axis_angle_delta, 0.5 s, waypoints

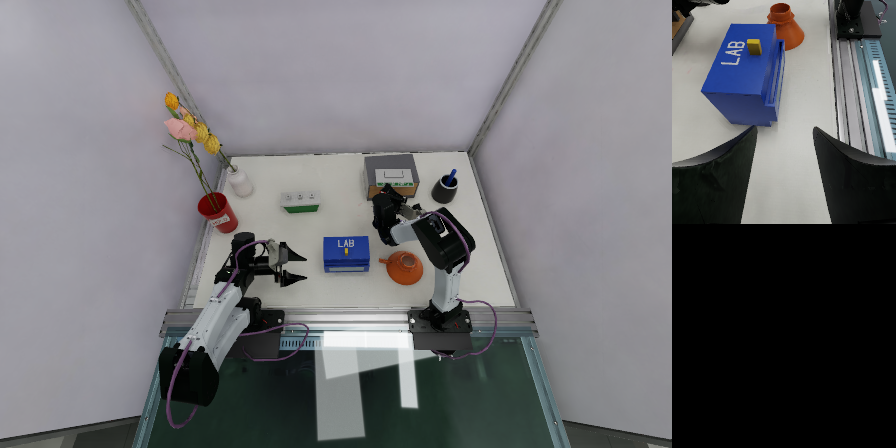R 468 -170 126, 89 -43 -16, 17 -1 99, 3. L 141 134 139, 12 -97 -20, -99 -12 -2, 59. Camera -170 0 962, 50 3 -87, 0 -100 -3

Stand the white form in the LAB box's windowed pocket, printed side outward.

right position: -0.3 -0.3 1.3; rotation: -0.82 0.29 -0.49 1.1; gripper: 0.0
left position: 0.0 0.0 0.0; rotation: 0.43 0.75 0.51 0.1; gripper: 6.0
